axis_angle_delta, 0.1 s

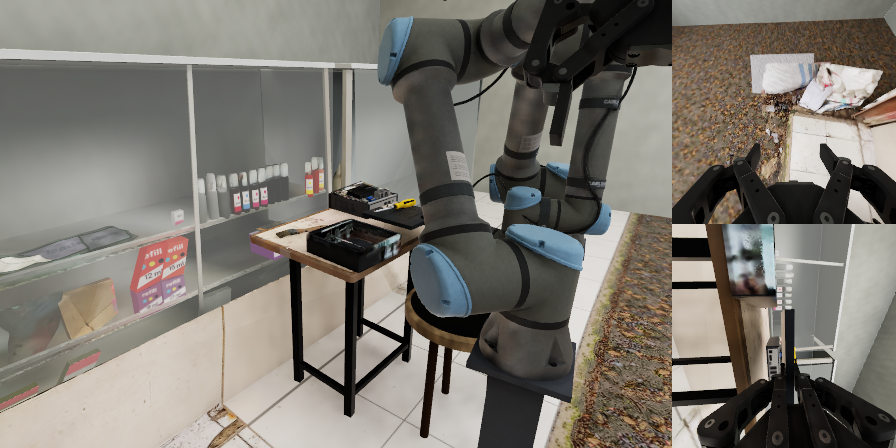R 337 -107 71, 97 -25 4, -4 0 100, 13. L -58 682 427, 0 49 -87, 100 -1 -1, 87. Camera -31 1000 469, 49 -80 -34, -85 -52 0

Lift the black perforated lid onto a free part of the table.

right position: -0.1 -0.2 -2.5; rotation: -1.00 0.05 -0.04 0.4; gripper: 0.0
left position: 0.0 0.0 0.0; rotation: -0.08 -0.25 0.97 0.1
